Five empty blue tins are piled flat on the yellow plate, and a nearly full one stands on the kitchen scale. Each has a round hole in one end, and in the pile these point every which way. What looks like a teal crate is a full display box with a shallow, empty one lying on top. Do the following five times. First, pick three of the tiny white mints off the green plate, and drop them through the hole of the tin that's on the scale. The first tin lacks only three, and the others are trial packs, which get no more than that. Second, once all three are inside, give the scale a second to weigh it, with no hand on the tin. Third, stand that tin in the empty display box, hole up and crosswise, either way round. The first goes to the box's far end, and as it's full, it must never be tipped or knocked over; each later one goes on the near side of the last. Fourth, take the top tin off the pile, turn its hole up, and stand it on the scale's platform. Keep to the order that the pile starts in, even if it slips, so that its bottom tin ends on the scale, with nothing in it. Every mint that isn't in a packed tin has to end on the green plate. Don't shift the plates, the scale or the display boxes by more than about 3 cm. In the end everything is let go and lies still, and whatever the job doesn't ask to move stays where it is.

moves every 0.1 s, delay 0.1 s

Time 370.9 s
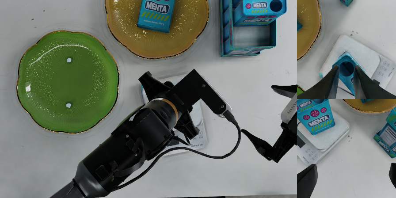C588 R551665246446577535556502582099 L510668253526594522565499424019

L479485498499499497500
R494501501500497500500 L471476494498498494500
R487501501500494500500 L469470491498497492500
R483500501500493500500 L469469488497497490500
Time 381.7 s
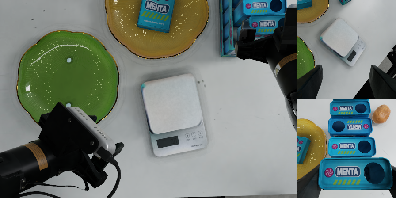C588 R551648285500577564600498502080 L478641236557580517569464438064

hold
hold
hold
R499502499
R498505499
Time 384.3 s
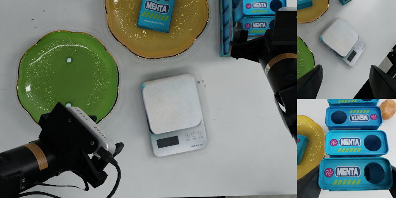C588 R550657286499576565600499502080 L478641236557580517569464438064

R500502499
hold
hold
hold
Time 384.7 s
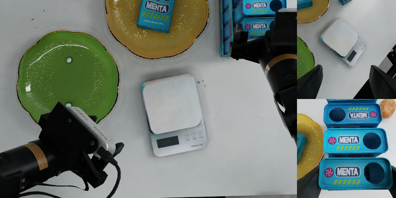C588 R550658286500577564600499502080 L478641236557580517569464438064

R499500500500499500520
R499500500500499500520
R500500500500499500511
hold
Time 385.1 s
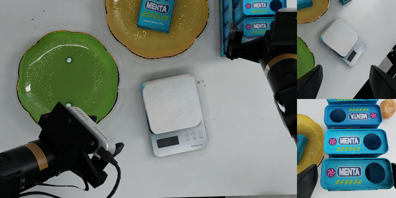C588 R550658286499576565600499503099 L478641236557580517569464438064

hold
hold
R501494493
R500487487
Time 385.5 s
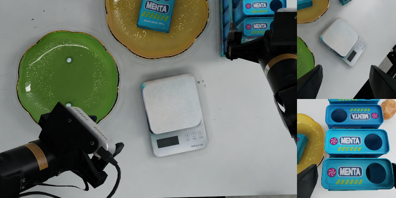C588 R550658286499576565600499504099 L478641236557580517569464438064

R501478480
R500473474
R491473473
R481474473
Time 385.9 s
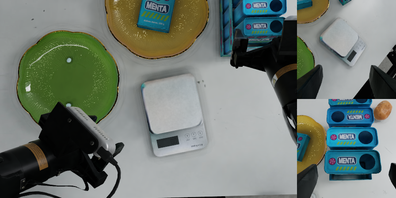C588 R550650280499576565600499503099 L478641236557580517569464438064

R470481481498502500500
R464487489498504500500
R461492495497504500500
R461501500496505500500
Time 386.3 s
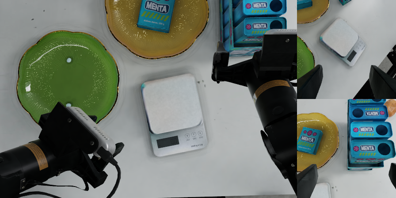C588 R536645275498578563600501502099 L478641236557580517569464438064

R462507503495506499500
R462510504495506499500
R464513507494507500500
R465515509494507500500
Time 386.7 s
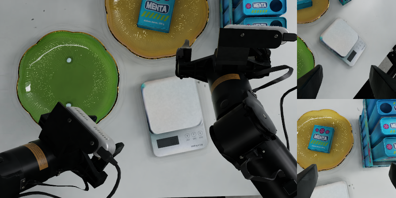C588 R524649276501581559600501497099 L478641236557580517569464438064

R466517510494507500500
R468521511494507500500
R470523512494507500500
R471525513494507501500
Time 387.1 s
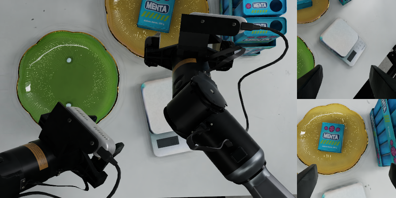C588 R511657281504585553600501491099 L478641236557580517569464438064

R474527514494507501500
R476530514494506501500
R478531515494506501500
R483532515495505501500
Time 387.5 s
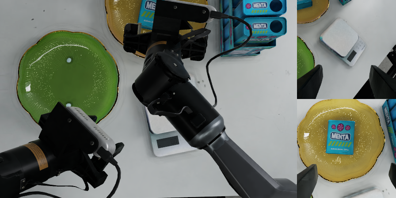C588 R503666287505587548599501486099 L478641236557580517569464438064

R488529513496504500500
R492525511497504500500
R494519509498503500500
R496513507499503500500
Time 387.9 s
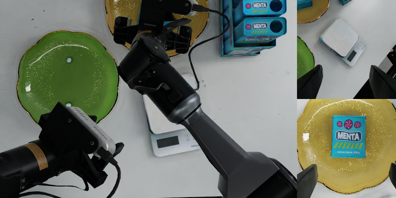C588 R498677290507589544599500484099 L478641236557580517569464438064

R499510506
R500508506
R501506507
R501505507
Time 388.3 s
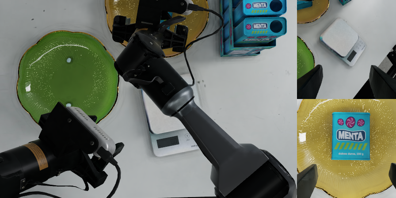C588 R498681291508590543599500483099 L478641236557580517569464438064

R501504507
R501504507
R501505507500502501500
R501502506
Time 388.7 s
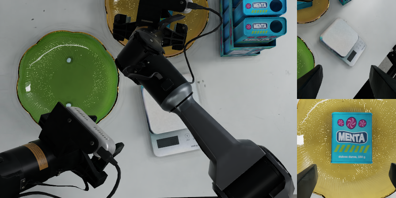C588 R498684293508590543598500482099 L478641236557580517569464438064

R501500504
R501498502
R500497501
R500497501
R500497501
R501498501
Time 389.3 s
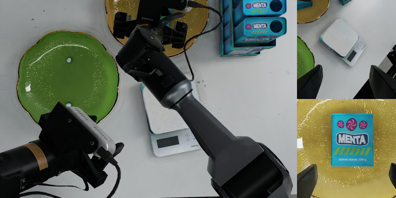C588 R498684294507590543598501482099 L478641236557580517569464438064

hold
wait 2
R502509503502500499500
R502519505504500499500
R503528509504500499500
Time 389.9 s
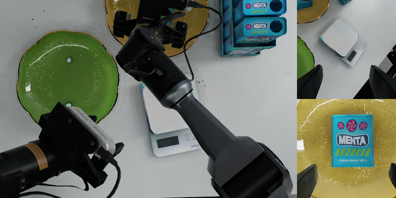C588 R498685294507589544598502480099 L478641236557580517569464438064

R503533512504500498500
R503529512503499499500
R503523512
R503517510
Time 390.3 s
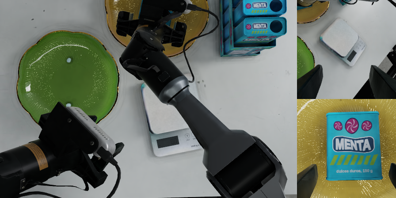C588 R499696298508588547598502479099 L478641236557580517569464438064

R502513509
R501507506
R499502505
R499499504
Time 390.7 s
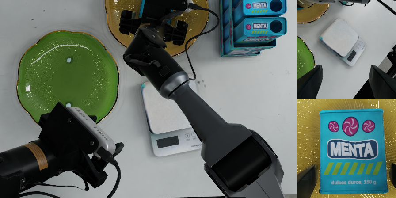C588 R500699299508588546598502479099 L478641236557580517569464438064

R499499503
R499499503501499499474
R500499503501499499474
R500499502501499499488
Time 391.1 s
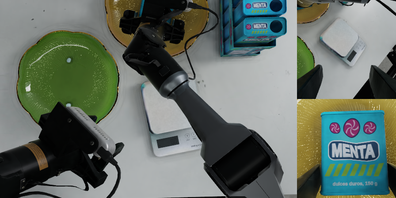C588 R499698300508588547598502480080 L478641236557580517569464438064

R500500500501499499494
R500500500500499499494
R500500499500499500494
R500490499500500500504
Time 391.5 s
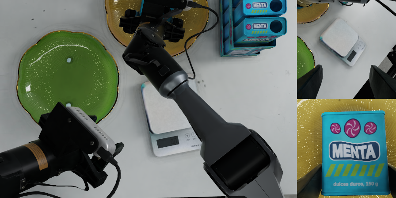C588 R499698300508588548598501480080 L478641236557580517569464438064

R499480499
R501467493501496500500
R501456488503493501500
R502456485504492502500
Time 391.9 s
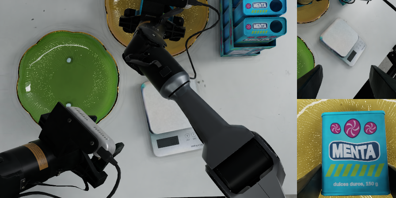C588 R500689299506587550599501485080 L478641236557580517569464438064

R501459481505490502500
R500461478505487502500
R500459477506485502500
R498469484505489502500
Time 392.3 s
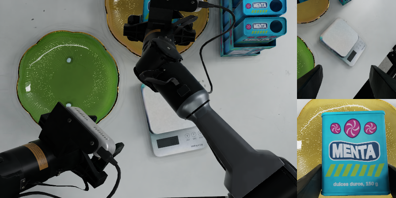C588 R503679293500585553600503495080 L478641236557580517569464438064

R498469483506488502500 L501498501499499498500
R499468479506486503500 L502496502498498496500
R499465477507485503500 L503495502498497495500
R498461475508484503500 L504493503497496492500
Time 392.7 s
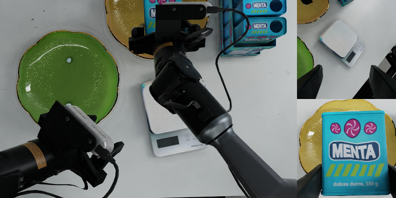C588 R504669287490581558599505509080 L478640236559579517569461439064

R498461474508483503500 L505491504496496490500
R499465475507484503500 L505490505497496489500
R499466474507483504500 L506489505497495488500
R499465472508483504500 L506488506496495487500
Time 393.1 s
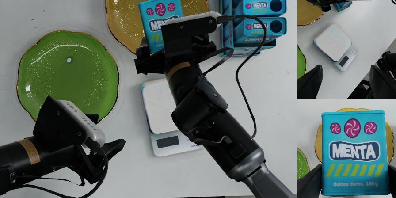C588 R504657279477576561596506528080 L479637237567572517567451445064

R500468476507485504500 L505488506497495488500
R502467476508485504500 L506487507497494488500
R502466474508483504500 L507488507496494487500
R502471477507485503500 L506489507497494488500
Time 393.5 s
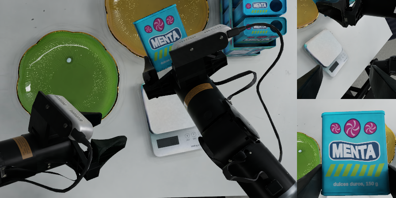C588 R506646270463570561588506548080 L482634239576562518562438453064

R501469476508484504500 L506488508497494487500
R502468473509483504500 L506487508496494486500
R501473478507486504500 L505488507497495489500
R501473475508485504500 L507488508497494488500
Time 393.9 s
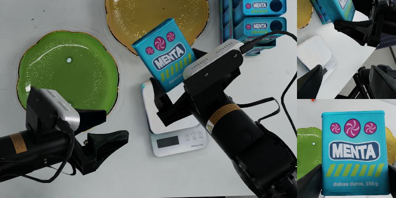C588 R507639263451565558579504561080 L483630240582553520556428459064

R502475472508484504500 L507488509496493487500
R502481476506486503500 L506490508497494489500
R501486475506486503500 L506490508497495490500
R502491476505486503500 L506491508497495490500
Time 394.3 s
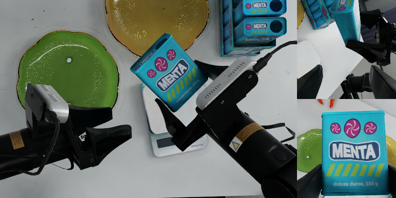C588 R508632257440558555568501573080 L486627242587543523549420465064

R502493476505486503500 L506492507497495491500
R500494482504490503500 L505495507498496493500
R498499487502493503500 L505498506499497495500
R498503491501495502500 L505499505499498496500
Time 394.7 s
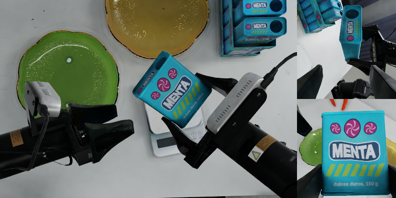C588 R510631251433554550559498581080 L487625244589536526543415469064

R499505492501496502500 L505500505499498497500
R499505492500497502500 L506501504
R499505493500497503500 L506502503499499498500
R498504494501498503500 L506503504
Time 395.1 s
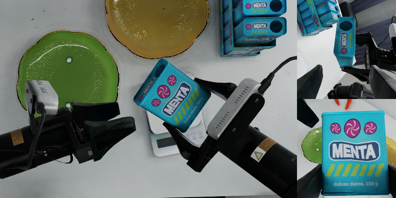C588 R510634250431554548556497583080 L488624245590533528541414470064

R498503495501498503500 L505503504499499498500
R498499497 L504504503
R499496499 L503504503
R500495500 L503504502
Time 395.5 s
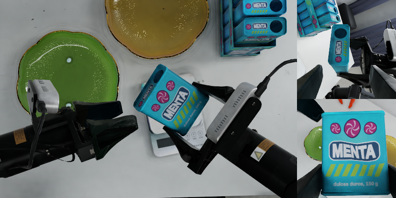C588 R509636248430554547554497584080 L489624245590532529540413471064

R500495500 L502503502
R499495500 L502504502
R499495499 L502503502
R499496500 L501502501
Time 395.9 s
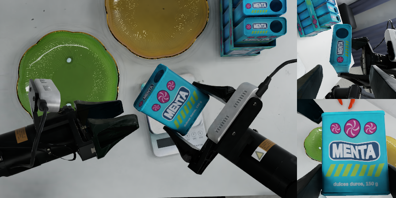C588 R509636248429553547554498584080 L489624246590532529540413471064

R500498500
hold
hold
hold
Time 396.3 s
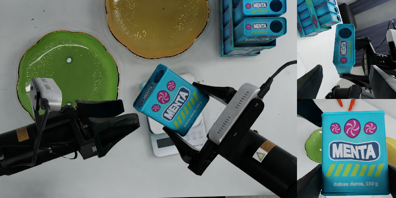C588 R509635248429552547554498584080 L489624246590532529540413471064

hold
L510505504501500500500
L520510509503500499500
L526511511503500499500
L526510511
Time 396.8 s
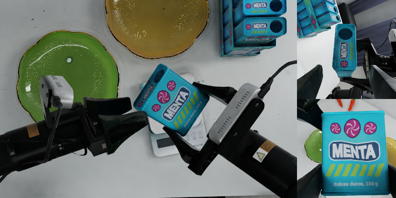C588 R509635248429552547554498584080 L495628248590531529540413470064

L521506508
L517501507
L510497505
L505495503
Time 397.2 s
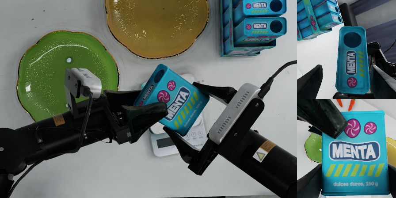C588 R509635248429552547555498584080 L500631250590532529540413471064

L502494502
L501494501
L501494501502500499463
L500495501501500499463
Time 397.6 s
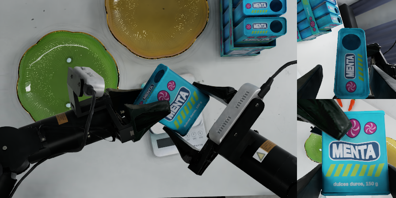C588 R509635248429552547555498584080 L501630251590531530540413470042

L500497500501500500478
L499499500501500500494
L499499501500500500494
L499499501500500500494
R499499500500500500520 L499499500500500500504
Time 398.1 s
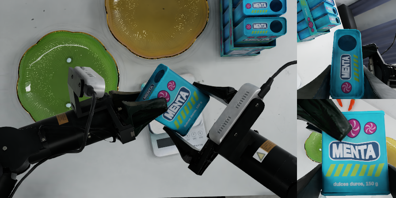C588 R510635248429552547555498584080 L501630251591531530539413469034

R499499500500500500520
R499499500500500500511
hold
hold
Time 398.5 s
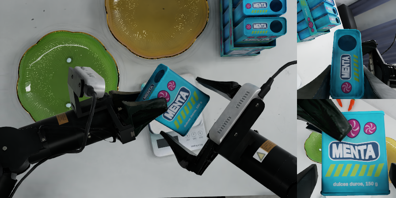C588 R510635248429552548555498584099 L501630251590531530539413469034

hold
R502499499
R504498497
R505497495
R507497494
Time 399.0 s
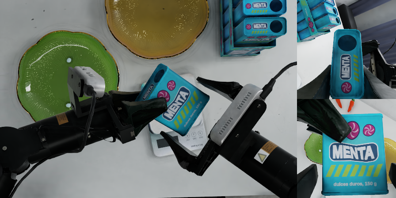C588 R510634248429551549555497583099 L501630251590531530539413469034

R507497493
R508497492
R508497491 L502504499503502502500
R509497490 L502509498507505505500
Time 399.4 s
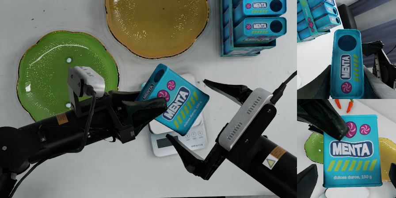C588 R513632247429551549556497583099 L501630251590531530540414469034

R509496490 L504516497512508508500
R510495490 L505523496514511511500
R510495489 L506527496516513512500
R510495489 L506528495516514513500
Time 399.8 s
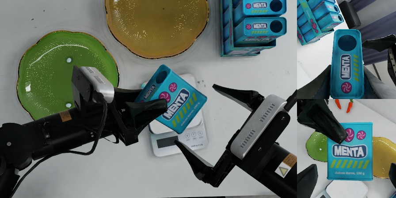C588 R517629244429551549556497583099 L501636251589538525546425451034

R511495489 L507528494516514513500
R511495489 L508527493517514513500
R513497492 L508528493517514513500
R514499496498498499500 L507528494517514513500
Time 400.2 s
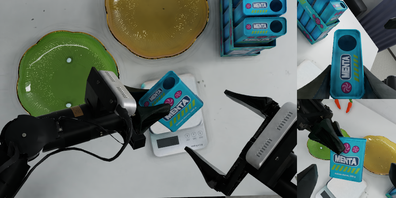C588 R521627243430551550556498583099 L503644249587546520546440435034

R513501500498498499500 L506529496517513513500
R510501502 L506529498517512513500
R508503504 L506529498517512513500
R507504506498497500500 L505530499518512513500
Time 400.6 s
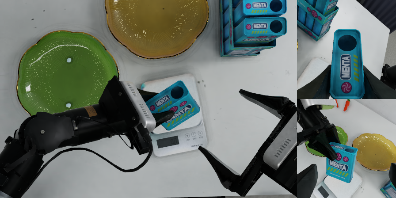C588 R525626243431551550557496582099 L504652248582555515542460419034

R506504505499497501500 L505530499518512513500
R504505505498497501500 L505531499518512513500
R501504503498498501500 L504523499512508509500
R500504501 L503521499510507508500
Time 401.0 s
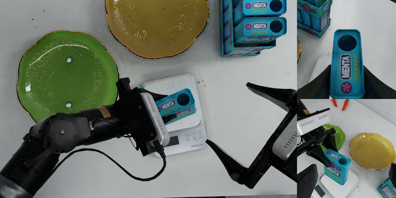C588 R528627246430552549556497583099 L506660247576563515534480408034

R500503501 L502521499509506508500
R501503501 L502521498509506508500
R500503501499498501500 L501519498507505507500
R499503500499497501500 L501517498505503505500
